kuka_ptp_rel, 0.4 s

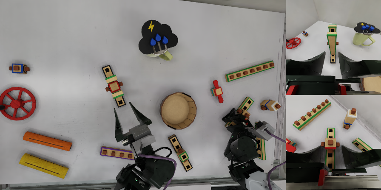R joints 18 99 22 45 51 23, 339 -323 22, 74 -57 -35, -59 -81 7, 73. L joints -44 95 40 38 -67 -15, 374 171 135, 89 43 -12, 43 -90 -3, 46. Camera 449 208 702, -5 -17 -98, 4 -99 16

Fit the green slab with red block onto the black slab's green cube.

R: PTP_REL {A1 5.14, A2 -9.21, A3 0.16, A4 -14.20, A5 4.13, A6 5.60}
R: GRIP(72.7)
L: GRIP(46.8)
